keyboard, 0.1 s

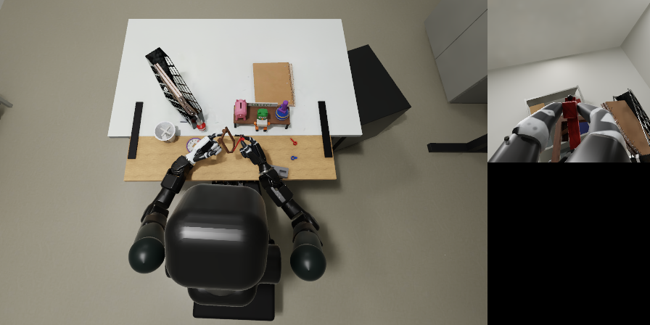R 5 893 401, -67 -67 32, 12 32 94, 13, tips 6 57 209, 13 87 202, -3 55 138, -25 64 135, -47 75 136. L -86 965 417, 75 -67 -2, 26 26 93, 85, tips 3 24 173, 13 153 184, 25 88 133, 47 96 126, 69 107 120. Camera 1120, 1 95 32, 100 -1 0

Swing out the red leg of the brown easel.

R> x13 L> z6
